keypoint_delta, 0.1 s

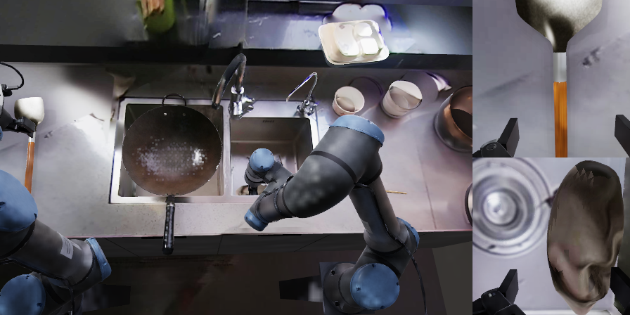R 165 1358 402, 0 100 1, 3 1 -100, 87. L -619 1084 468, 0 100 1, 99 0 13, 88. Camera 1396, 7 93 36, 100 -8 0

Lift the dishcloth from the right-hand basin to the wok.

R501503500500500500500500500 L500500500
